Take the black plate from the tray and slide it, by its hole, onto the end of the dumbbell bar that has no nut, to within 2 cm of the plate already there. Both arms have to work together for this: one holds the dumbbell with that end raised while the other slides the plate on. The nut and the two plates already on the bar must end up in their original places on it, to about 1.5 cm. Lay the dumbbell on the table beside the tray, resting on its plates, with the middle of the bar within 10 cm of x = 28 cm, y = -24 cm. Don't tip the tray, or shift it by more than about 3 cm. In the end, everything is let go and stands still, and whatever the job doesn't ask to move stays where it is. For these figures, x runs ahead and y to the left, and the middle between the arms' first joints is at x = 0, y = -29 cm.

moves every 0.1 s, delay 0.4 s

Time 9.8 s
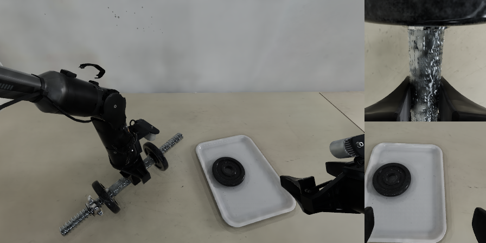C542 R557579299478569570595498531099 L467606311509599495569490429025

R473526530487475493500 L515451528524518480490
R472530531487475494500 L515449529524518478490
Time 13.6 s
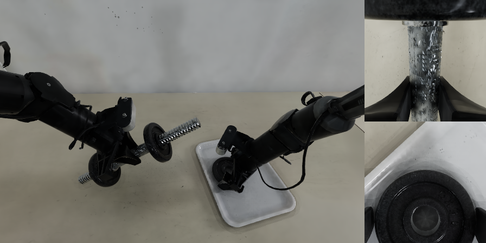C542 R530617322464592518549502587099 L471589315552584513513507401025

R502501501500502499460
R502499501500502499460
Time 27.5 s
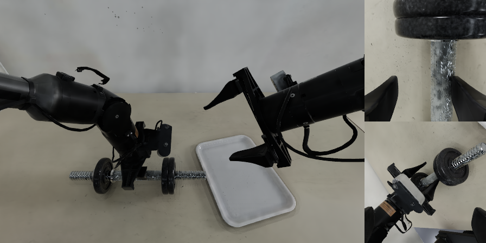C542 R515561308429566526545570445098 L473603317512598517498517402059

L482468479492502507500
L483475479492501508500
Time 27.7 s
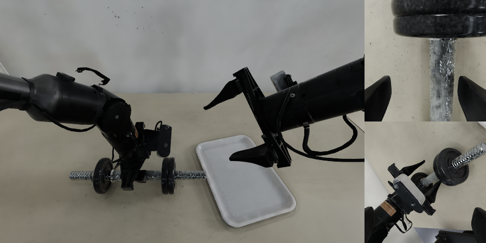C542 R515561308429566526545570445098 L473602316511598517498517401069

L484483480492501508500
L485494481491501508500
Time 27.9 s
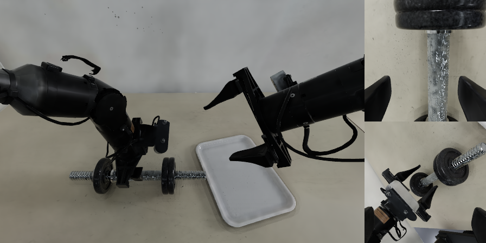C542 R515561308429566526545570445098 L472596315511598517498517401069

L487501483492502507500
L488508485492502507500
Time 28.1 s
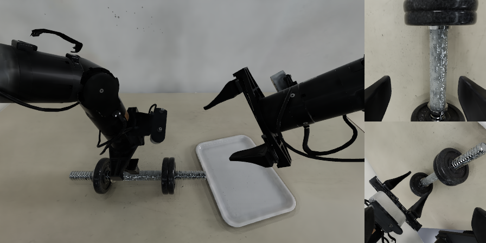C542 R515561308429566526545570445098 L471588314510598517498517402069

L488513486492502507500
L489516486492501507500
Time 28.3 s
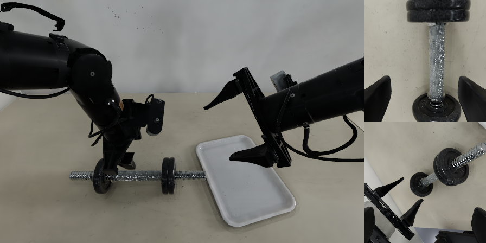C542 R515561308429566526545570445098 L470582313510598517498517402069

L489517486492501507500
L489517486492501507500
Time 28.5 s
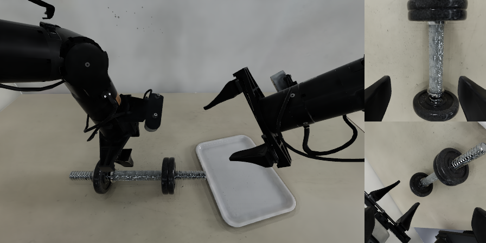C542 R515561308429566526545570445098 L470580313510598517498517401069

L489517487492502507500
L490516488493502506500
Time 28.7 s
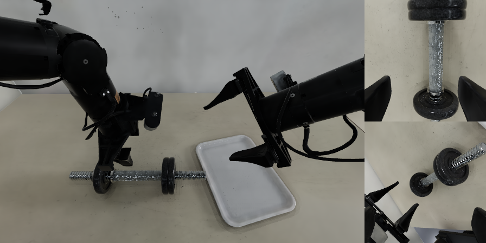C542 R515561308429566526545570445098 L470579313510598517498517401069

L493514491495501505500
L496509494497500503500
L498505498
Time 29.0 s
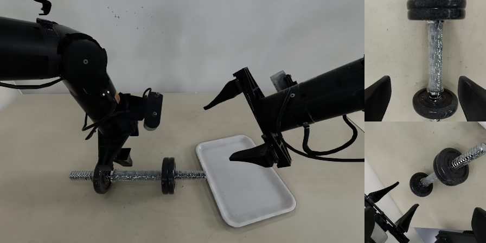C542 R515561308429566526545570445098 L469579312509598516498516401069

L499502500
hold
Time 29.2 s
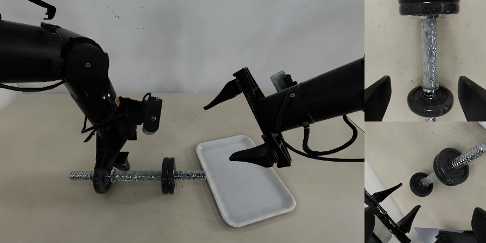C542 R515561308429566526545570445098 L468581311506599512496513401069

hold
hold
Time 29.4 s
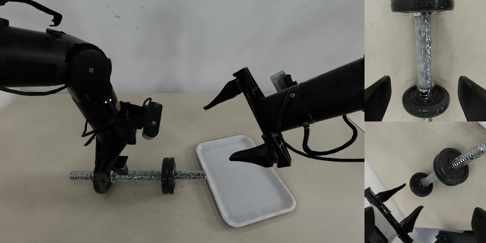C542 R515561308429566526545570445098 L467583309505599510496511401069

hold
hold
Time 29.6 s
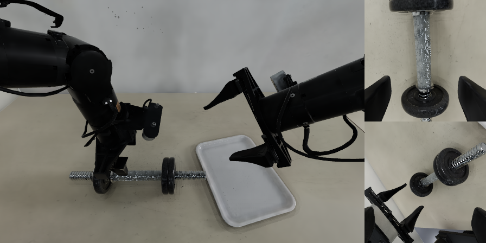C542 R515561308429566526545570445098 L467583309505599510496510401069

hold
hold
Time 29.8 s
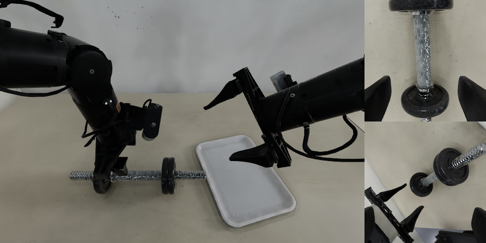C542 R515561308429566526545570445098 L467583309504599510496510401069

hold
hold
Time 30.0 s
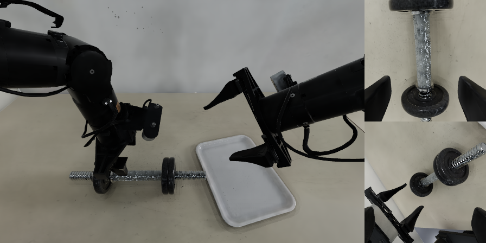C542 R515561308429566526545570445098 L467583309504599510496510401069

hold
hold
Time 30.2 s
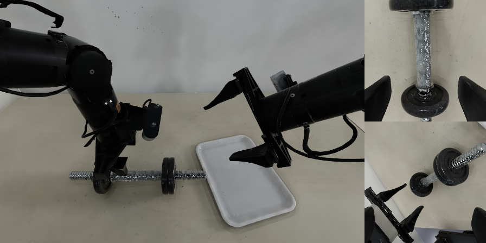C542 R515561308429566526545570445098 L467583309504599510496510401069

hold
hold
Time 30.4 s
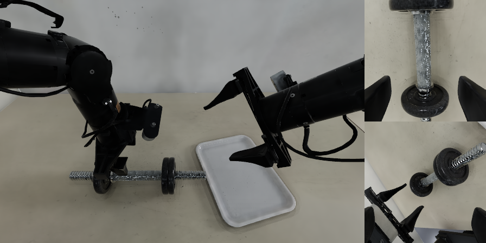C542 R515561308429566526545570445098 L467583309504599510496510401069

hold
hold
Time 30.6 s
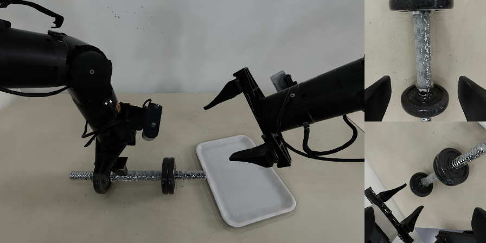C542 R515561308429566526545570445098 L467583309504599510496510401069

done
